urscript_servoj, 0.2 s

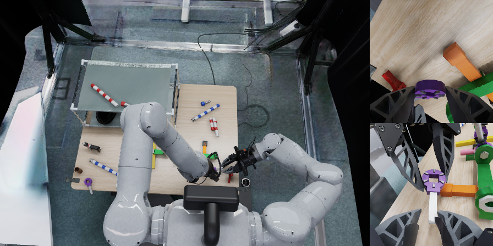R joints -40 -44 -8 -66 50 -23 66, 275 -114 55, -34 81 -47, 93 25 -26, 23. L joints -10 -91 60 -112 44 10 -24, 268 -55 67, 18 -35 -92, 72 69 -13, 34. Camera -23 53 1304, 38 2 -92, 5 -100 0
servoj([-0.7000, -0.7609, -0.1397, -1.1544, 0.8774, -0.4094, 1.1437]) # right
rq_move(182) # right
servoj([-0.1787, -1.5856, 1.0418, -1.9531, 0.7628, 0.1753, -0.4170]) # left
rq_move(146) # left

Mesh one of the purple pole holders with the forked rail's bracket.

servoj([-0.6780, -0.7313, -0.1291, -1.1364, 0.8986, -0.4205, 1.1929]) # right
rq_move(180) # right
rq_move(188) # left
